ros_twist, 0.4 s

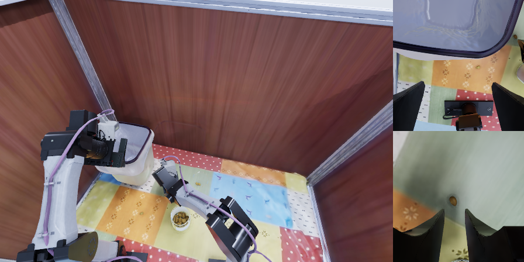R 299 67 62, 59 21 -78, 35 -94 1, 26. L 273 270 312, 49 -1 -87, -2 -100 0, 87. Camera -45 -56 871, 67 2 -74, 7 -100 3

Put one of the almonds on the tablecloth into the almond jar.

right_twist: {linear: {x: 0.007, y: 0.006, z: -0.022}, angular: {x: 0.00, y: 0.00, z: 0.00}}
right_gripper: {position: 0.026}
left_twist: {linear: {x: 0.000, y: 0.000, z: 0.000}, angular: {x: 0.00, y: 0.00, z: 0.00}}
left_gripper: {position: 0.087}
